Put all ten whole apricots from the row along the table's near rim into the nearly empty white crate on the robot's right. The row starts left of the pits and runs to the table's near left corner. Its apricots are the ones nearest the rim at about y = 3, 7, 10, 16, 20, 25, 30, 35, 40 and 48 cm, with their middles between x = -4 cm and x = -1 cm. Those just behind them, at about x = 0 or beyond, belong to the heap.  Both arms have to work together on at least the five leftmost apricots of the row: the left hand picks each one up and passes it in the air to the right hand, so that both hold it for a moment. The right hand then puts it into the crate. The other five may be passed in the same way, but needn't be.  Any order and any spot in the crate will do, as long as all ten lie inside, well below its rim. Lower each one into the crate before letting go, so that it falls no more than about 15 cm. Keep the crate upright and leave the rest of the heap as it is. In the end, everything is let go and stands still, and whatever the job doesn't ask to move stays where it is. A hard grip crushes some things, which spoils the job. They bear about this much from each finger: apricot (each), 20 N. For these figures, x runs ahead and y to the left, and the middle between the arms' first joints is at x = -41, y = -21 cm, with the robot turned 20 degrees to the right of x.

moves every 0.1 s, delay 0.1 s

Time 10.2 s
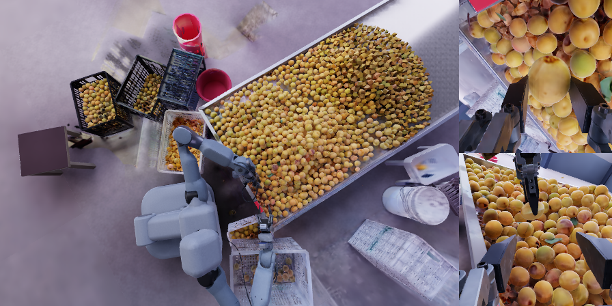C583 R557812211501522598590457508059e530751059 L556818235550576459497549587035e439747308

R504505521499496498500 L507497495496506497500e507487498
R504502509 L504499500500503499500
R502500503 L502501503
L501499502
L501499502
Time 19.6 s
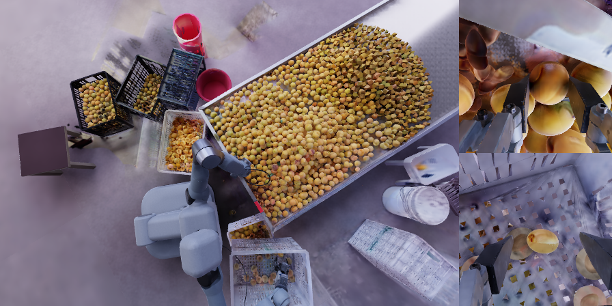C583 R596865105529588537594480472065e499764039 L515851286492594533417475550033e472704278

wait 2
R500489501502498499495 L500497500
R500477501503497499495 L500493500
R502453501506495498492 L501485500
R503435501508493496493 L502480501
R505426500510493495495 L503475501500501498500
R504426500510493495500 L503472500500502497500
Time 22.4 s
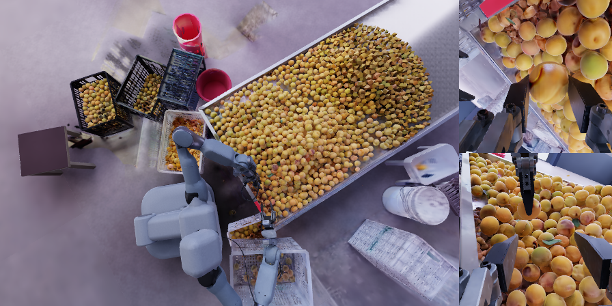C583 R559813214498524597589456513056e534757061 L557818234549574454502552586033e440735303

R498502510 L506497497498503498500e507487495
R498501504 L503500503
L502499502
L502498501
L502498501
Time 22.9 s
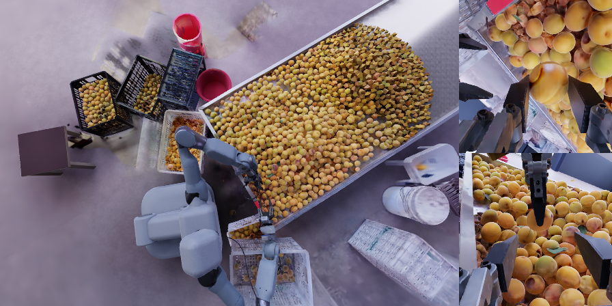C583 R558814219496522597588455514056e538758065 L558817232549572450506554584033e443734303

L502498501
L501498501
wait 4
R499502507
R498504514
R496507523
R496508529
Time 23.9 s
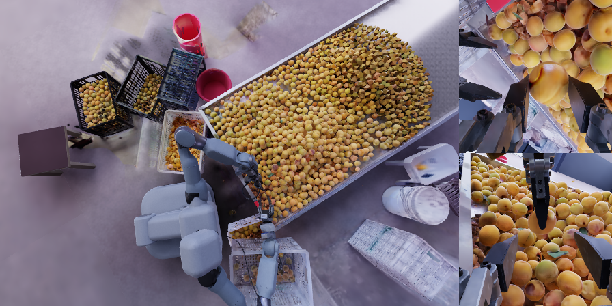C583 R557814223496522597588455513056e541759068 L559817233549572451506554584033e443734303

R496507528
R498507525
R499505519499500500495
R499504514499500500495
R501502508500500500492
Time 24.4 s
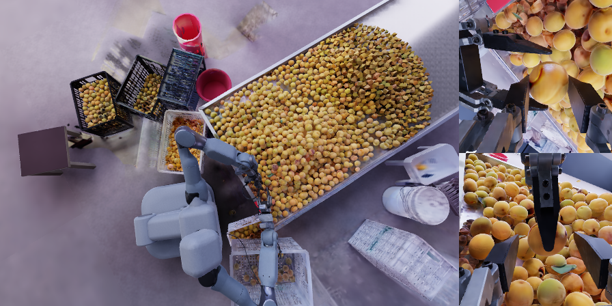C583 R556817236496523597588455514053e549761079 L559817233549572451506554584033e443734303

R500502505500500500492
R501501502500500500492
R500501500500500500492
R500501499500500500492
R499501500500500500492
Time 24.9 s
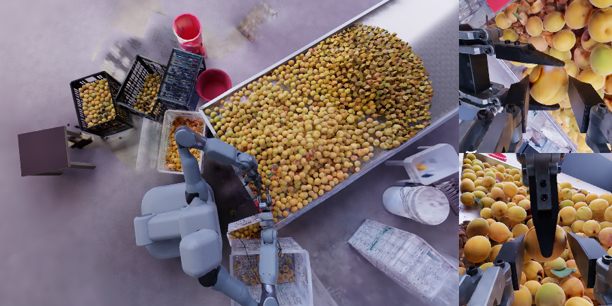C583 R556818237496522597588455514041e550761081 L559817233549572451506554584033e443734303

R500500500500500500492
R500500499500500500492
R500500499500500500495
R500500500500500500495
R500500500500500500506
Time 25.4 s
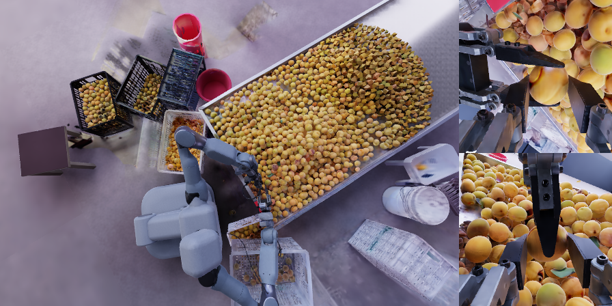C583 R556818237496522597588455514037e550761081 L559817233549572451506554584033e443734303

hold
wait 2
L500501500500500500521
L500501500500500500521
L500501500500500500515
hold
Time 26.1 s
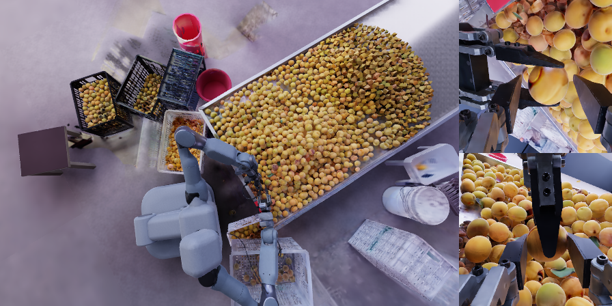C583 R556818237496522597588455514037e550761081 L559817233549572451506554584051e443733303

hold
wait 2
L497495504502498501500
L493490508505496503500
R501498489498502500500 L486482516510492504500e483453468
R502496478497503501500 L480480523513489505500e476444455
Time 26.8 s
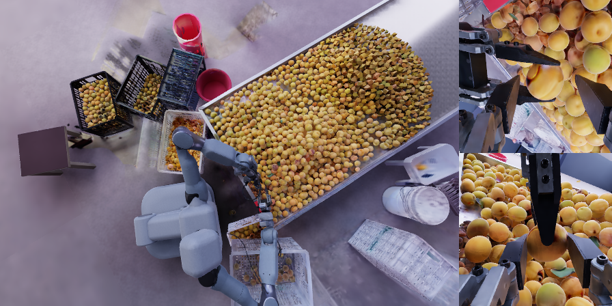C583 R556818237497523597588455513037e548761079 L556814235549576457499550587053e440728299

R504489458496506502500 L475492529515489506500
R506487442494509503500 L472505531515489507500
R509484436493509503500 L470513530514488507500
R510484437493509503500 L471515530514488507500
R515484436494510502500 L471516529514488507500
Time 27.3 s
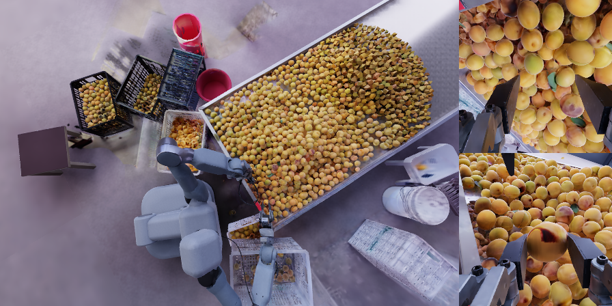C583 R561814210509534594592461505037e529758057 L543815251545589489475524594053e431707279

R515485436494509502500 L472515528514488507500
R516485437494510503500 L470517528512489509500
R517484437494510503500 L469518529510490512500
R517483437494510502500 L469518531508490513500
R520483436493510502500 L470517532507490514500
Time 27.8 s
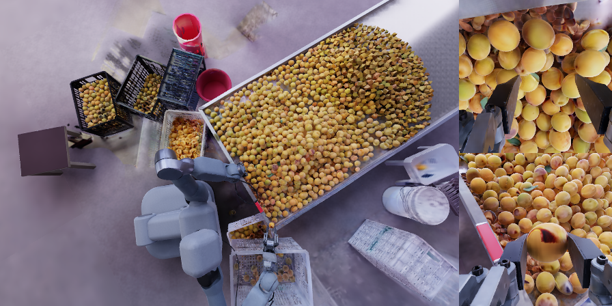C583 R568808175522547586594467494037e499765039 L528823267529594517454498589053e436696266

R520486435493510502500 L471517533506490514500
R521488434494511502500 L472516533506491514500
R520494433494511502500 L473515530506491513500
R521499433494511502500 L476514527505491512500e531499503
R520506434494511503500 L484509519504494508500e522501505
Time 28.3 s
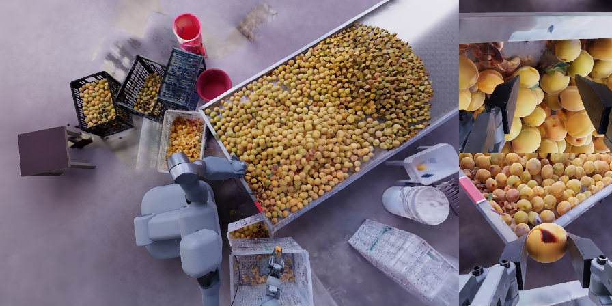C583 R577805140534559573593470481037e480776035 L513832283501595531443475578053e450692262

R519510434493511503500 L492506512502496505500
R516514440494510502500 L497502505
R514516447495509502500 L500500503
R508513464497506502500 L501499501
R505508478498504501500
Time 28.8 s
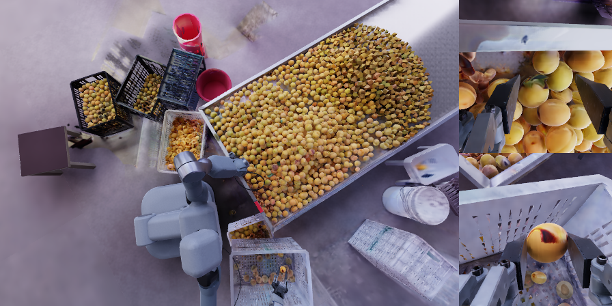C583 R585812110543569559590471468037e472781035 L509834287493594533441469575053e457692263

R502504490 L501499501
R501501498 L501499501
hold
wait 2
R500507500499500501500 L500503501500500500495
R500515500498500502500 L500507502500501500495
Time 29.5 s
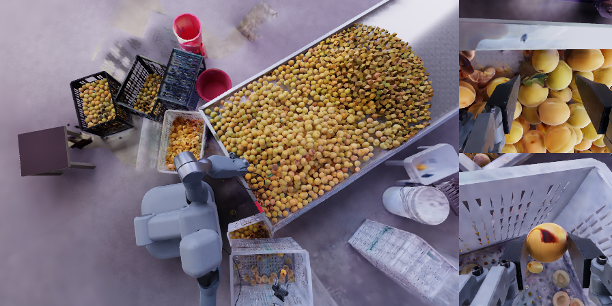C583 R586814106544570557590471467037e471781035 L509834287493594533441469575053e457693264

R499530500496500503500 L499514504500500499492
R499540500494500504500 L498519504500500499494
R497546501494499505500 L496518502
R498546502494499505500 L496516501
R498547501494500505500 L497517503
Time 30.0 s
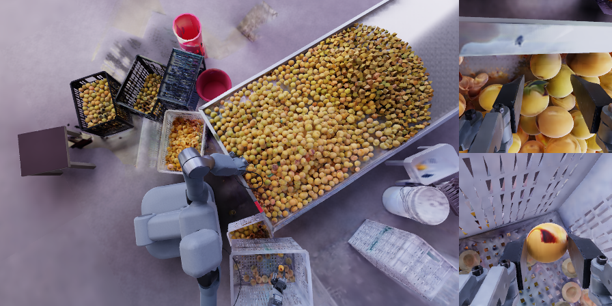C583 R586831105539577550591474469037e474779035 L509841290494594534441469575045e461695268

R498547500493500505500 L497519504
R498547500493500505500 L498518504
R498547500494500505500 L498516503
R498543499494500505500 L499512502
R498539499494500504500 L499509502
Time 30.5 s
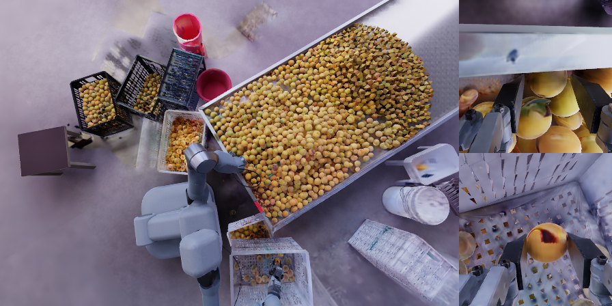C583 R585855105533585541593478471037e482773035 L508849292494594534441469575045e467699273

R499527500496500503500 L500506501
R498518499498500503500 L500504500
R500508499499500501530 L500502500499500500495
R500503499500500500530 L501501500499500500495
R500500500500500500521 L501501500500500500492
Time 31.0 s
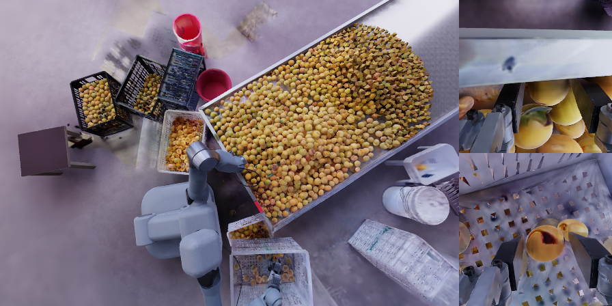C583 R585865105529589536594481472053e488770036 L508851293493594534442469575042e468701275

R500500500500500500506 L501501499500500500492
L501500499500500500492e497502504
L500500499500500500492e496502504
L500500499499500500492
L500500499500500500492
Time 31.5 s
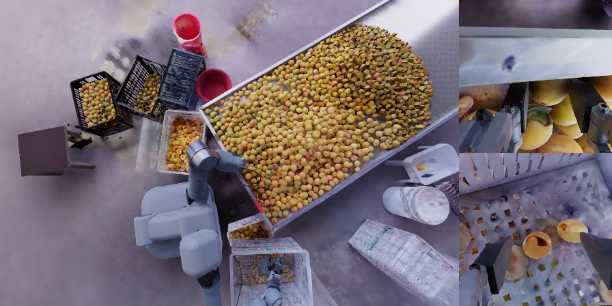C583 R585865105529589536594481472066e488770036 L508851293493594534442469575034e468701276

L501500500500500499495
L500500500500500500506
hold
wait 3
R500489500502498499495 L500497500
R500477500503497499495 L500493500
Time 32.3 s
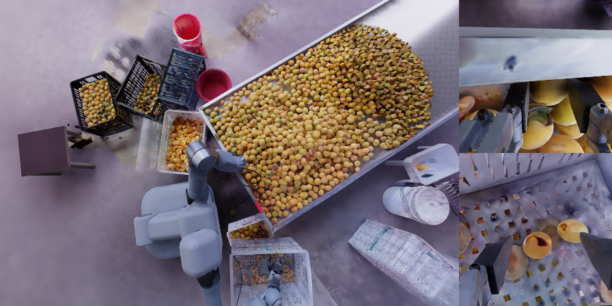C583 R584864105529588537594481473065e487771036 L508851292493594533441469575033e467701276

R503454499506496497492 L501485501
R503436501508494496492 L500480502
R505428499509493495493 L501476502500500499500
R505426500510492495500 L501474501500501498500
R503427502510493495500 L507465495498504493500
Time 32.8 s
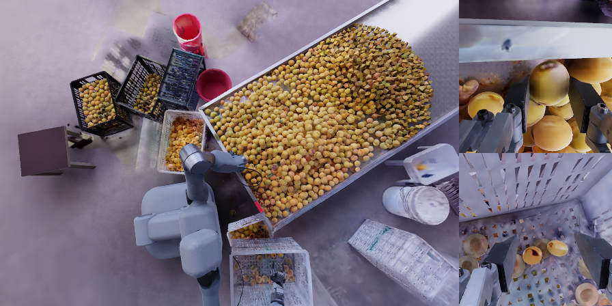C583 R584838106527581552596480482055e482774035 L508842292494594533442470575033e459697271

R502428506510493495500 L512458489496507489500
R497438524510492495500 L521465480496507487500
R494446539511491495500 L527475472495507487500
R487465556511490495500 L529485465495508488500e475508505
R485480564510490495500 L532490464496508489500
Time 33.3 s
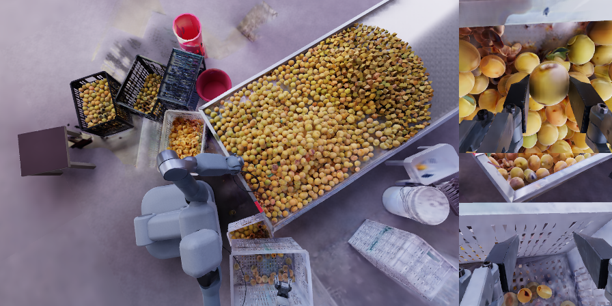C583 R582806119524567571596474491054e484773035 L518827283515596525447487584033e438696265

R480494568509490497500 L531493461495508489500
R479501569509491497500 L532492462495508489500
R477508569508491497500 L530492463493509490500
R476511568507491498500 L529493464491510490500
R476513568508491498500 L528493466488512491500e495524531
